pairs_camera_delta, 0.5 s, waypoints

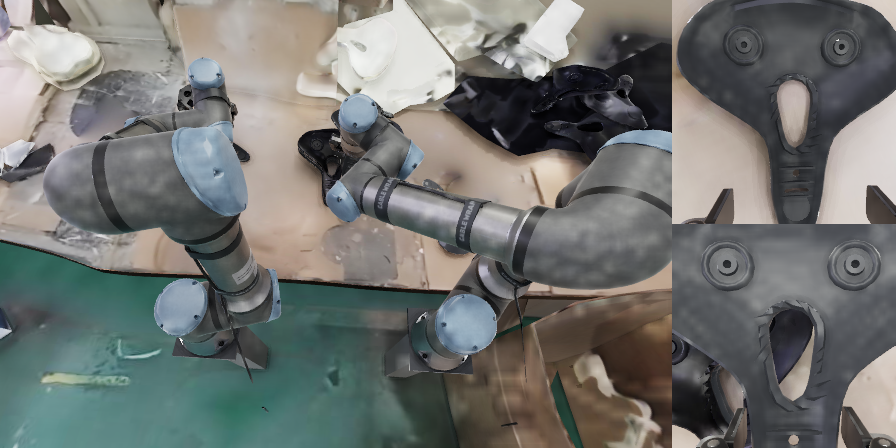R 56 -191 997, 4 9 99, 94 33 -7, 66. L -344 -262 1073, -18 23 96, 43 -86 28, 88. Camera 959, 2 -46 -89

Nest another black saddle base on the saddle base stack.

R: position x=-67 y=+12 z=-18 rotation rx=+4.1 ry=-4.0 rz=-16.2 grip=-40 | L: position x=+0 y=+0 z=+0 rotation rx=+0.0 ry=+0.0 rz=-0.1
